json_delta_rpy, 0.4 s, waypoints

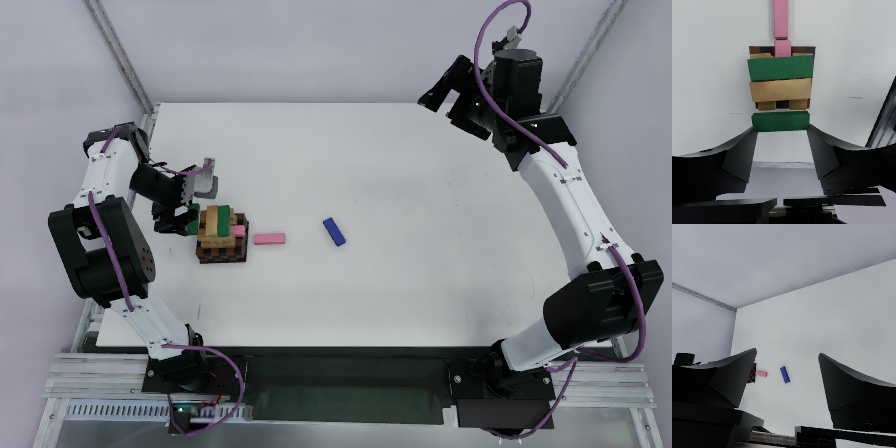R 444 -175 327, 84 29 -46, 0 -85 -53, 92. L 312 350 124, 4 -48 -88, -99 -10 1, 74. Camera -157 15 945, 49 1 -87, 2 -100 -1

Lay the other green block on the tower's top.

{"right": {"position": {"x": 0.0, "y": 0.1, "z": 0.2}, "rotation": {"roll": 0.0, "pitch": -0.1, "yaw": 0.0}}, "left": {"position": {"x": 1.6, "y": -12.5, "z": -8.4}, "rotation": {"roll": -1.5, "pitch": 0.5, "yaw": 0.3}, "grip": 0.65}}
